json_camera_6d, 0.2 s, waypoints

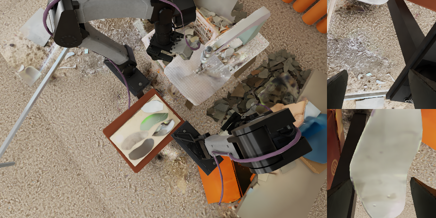R 308 120 800, 5 14 99, 75 65 -13, 65. L -19 -234 686, 9 31 95, -44 87 -24, 68. Camera 747, 0 -18 -98
{"right": {"position": [0.308, 0.120, 0.800], "rotation": [0.665, -0.744, 0.068, 0.745, 0.654, -0.128], "gripper": 0.065}, "left": {"position": [-0.019, -0.234, 0.686], "rotation": [0.893, 0.395, -0.215, -0.440, 0.866, -0.236], "gripper": 0.068}}

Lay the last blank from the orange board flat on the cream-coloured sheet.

{"right": {"position": [0.301, 0.088, 0.782], "rotation": [0.509, -0.861, 0.025, 0.859, 0.505, -0.088], "gripper": 0.023}, "left": {"position": [-0.008, -0.266, 0.677], "rotation": [0.934, 0.301, -0.194, -0.338, 0.921, -0.195], "gripper": 0.068}}
